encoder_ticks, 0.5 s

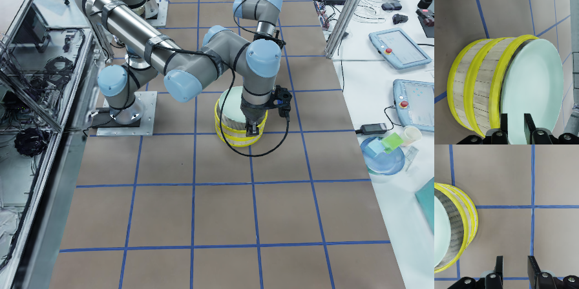R joints 48 -80 85 -96 -89 -42, 511 -654 295, 0 1 -100, 0 -100 -1, 30. L joints -119 -140 -59 -59 40 -14, 558 -323 175, -28 -73 -63, -21 -59 78, 20. Camera 403 -1102 1009, 0 48 -87, 100 -2 -1
2591,1134,3019,952,1033,1567,30,695,451,1373,1373,2503,1887,20

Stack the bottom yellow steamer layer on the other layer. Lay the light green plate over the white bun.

2591,1134,3019,952,1033,1567,29,736,528,1410,1212,2496,1949,20
